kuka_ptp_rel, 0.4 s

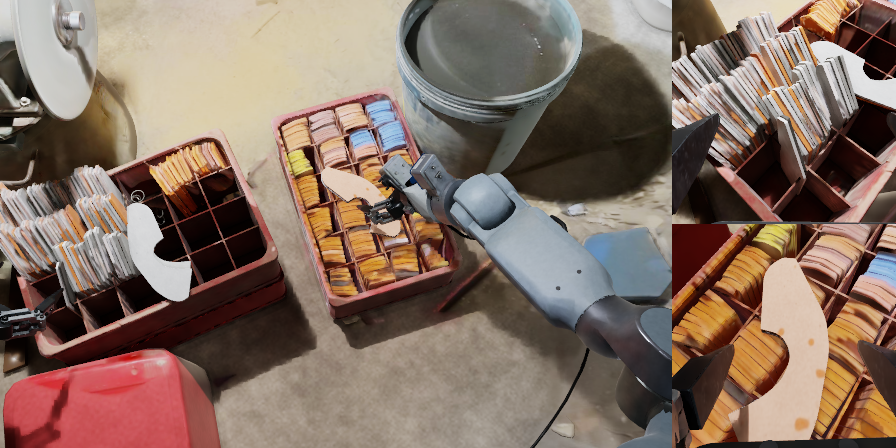R joints -8 62 -52 54 50 -18 -23, 654 -66 176, 41 53 -74, 79 -62 0, 83. L joints 101 -44 -70 -106 -33 30 41, 424 447 382, 75 -30 -59, -38 -92 -1, 101. Camera 135 2 1330, 36 0 -93, 0 -100 0

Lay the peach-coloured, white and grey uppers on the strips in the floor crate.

R: PTP_REL {A1 0.02, A2 -0.25, A3 0.01, A4 0.39, A5 0.04, A6 -0.17, A7 0.04}
R: GRIP(83.4)
